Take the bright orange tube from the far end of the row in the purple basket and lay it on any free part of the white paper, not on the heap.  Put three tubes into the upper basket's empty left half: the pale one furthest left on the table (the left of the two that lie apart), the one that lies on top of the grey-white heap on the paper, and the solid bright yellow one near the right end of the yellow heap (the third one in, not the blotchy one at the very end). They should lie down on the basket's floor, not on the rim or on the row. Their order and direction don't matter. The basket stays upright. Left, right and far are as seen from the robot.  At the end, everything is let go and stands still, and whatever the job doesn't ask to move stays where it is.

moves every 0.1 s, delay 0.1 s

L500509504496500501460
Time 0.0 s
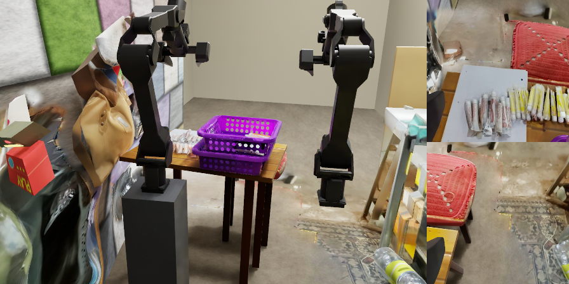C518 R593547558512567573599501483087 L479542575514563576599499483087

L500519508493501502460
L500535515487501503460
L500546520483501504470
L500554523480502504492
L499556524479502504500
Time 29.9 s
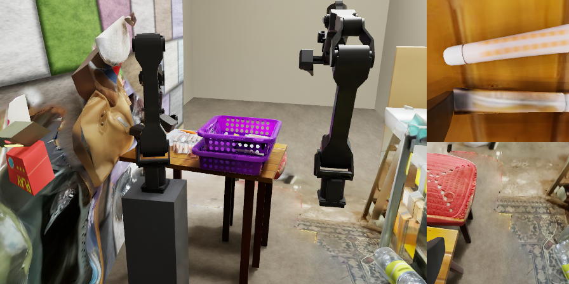C518 R593547558512567573599501483087 L448609561488599504463499407075

L509442496
L518436494
L527438488500499499490
L542452482500497499490
L553464478500497499490
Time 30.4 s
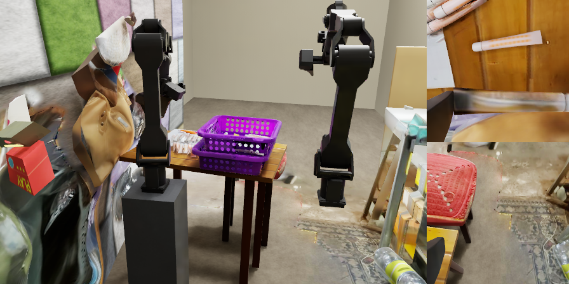C518 R593547558512567573599501483087 L457581558488599503464499407075

L561481475499497499490
L563490474500496498490
L565497473499496498490
L564497473500496498490
L564502473500496498490
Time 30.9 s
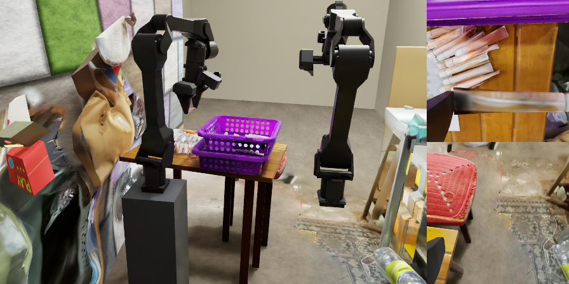C518 R593547558512567573599501483087 L487573546489599502470499405075

L564506473499496498490
L545528480499497499490
L528546489
L511551496
L504543499
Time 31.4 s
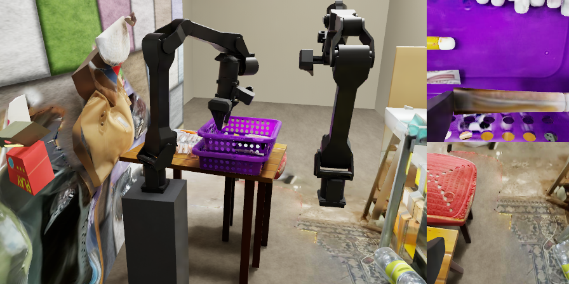C518 R593547558512567573599501483087 L509583536491600500474498403075

L500532500
L500523500
L500510500
L499504499
hold
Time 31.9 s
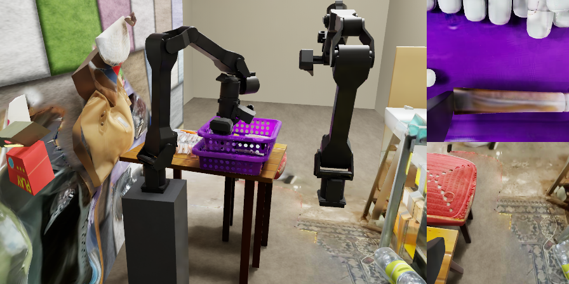C518 R593547558512567573599501483087 L510598536491600501474499403075

hold
hold
hold
L500500500500500500514
L500498500500500500512
L500498500500500500512
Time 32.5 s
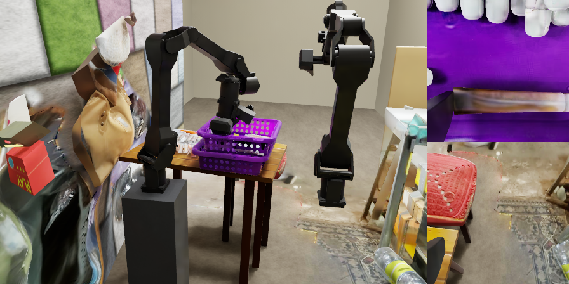C518 R593547558512567573599501483087 L510598535491600501474498403075

hold
hold
hold
hold
L500490500
L500481500
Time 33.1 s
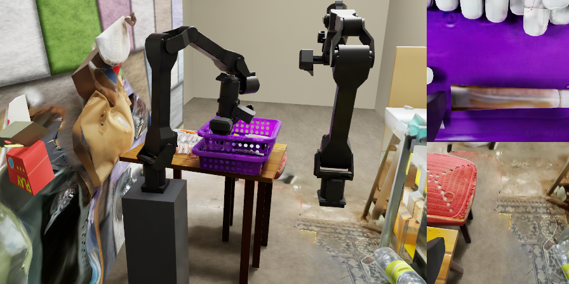C518 R593547558512567573599501483087 L510597535491600501474498403085

L501465501500500498500
L500454501499499497500
L500453500499500496500
L499458498498500495500
L500468499498500496500
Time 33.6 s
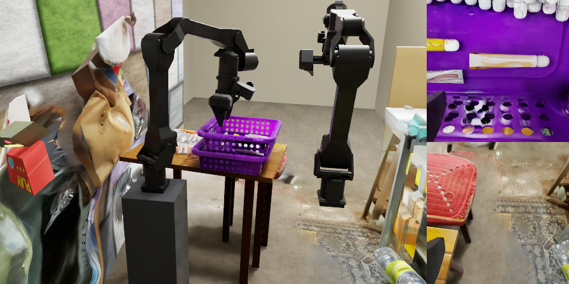C518 R593547558512567573599501483087 L510578536495600500475498403085

L500475499499500497500
L500487499
L500496500
hold
hold
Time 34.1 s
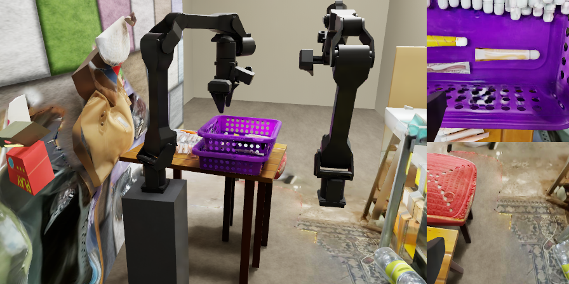C518 R593547558512567573599501483087 L510570536499600499475499403085

hold
hold
hold
hold
hold
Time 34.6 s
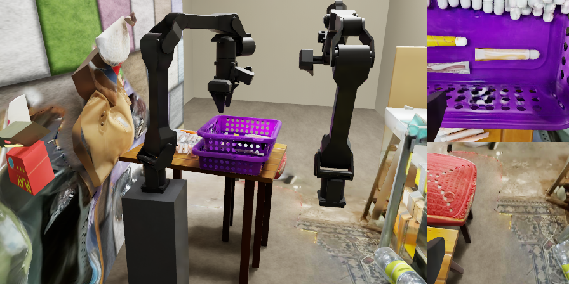C518 R593547558512567573599501483087 L510570536499600499475499403085

hold
hold
hold
hold
hold
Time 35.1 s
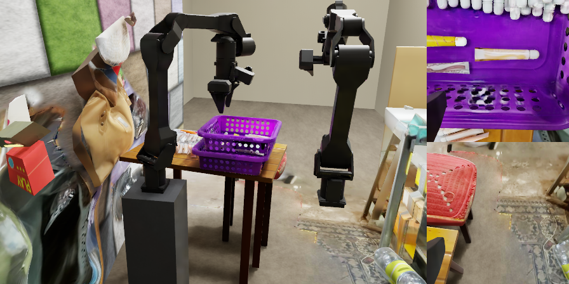C518 R593547558512567573599501483087 L510570536499600499475498403085

done
